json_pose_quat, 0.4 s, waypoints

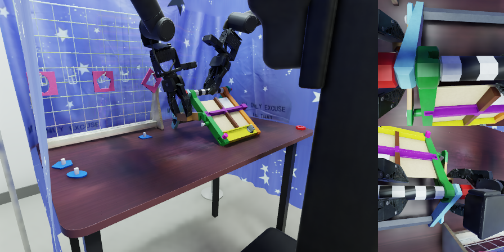R 356 -44 173, -1 50 -87, 100 0 -2, 26. L 348 97 88, -16 -26 -95, -99 1 16, 72. Camera -332 594 281, 76 -59 -27, -61 -79 -1
{"right": {"position": [0.356, -0.044, 0.173], "rotation": [0.188, -0.684, -0.682, -0.177], "gripper": 0.026}, "left": {"position": [0.348, 0.097, 0.088], "rotation": [0.147, 0.704, -0.693, 0.035], "gripper": 0.072}}

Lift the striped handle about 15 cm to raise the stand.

{"right": {"position": [0.357, -0.044, 0.172], "rotation": [0.188, -0.686, -0.681, -0.176], "gripper": 0.000}, "left": {"position": [0.338, 0.098, 0.089], "rotation": [0.143, 0.707, -0.691, 0.036], "gripper": 0.030}}
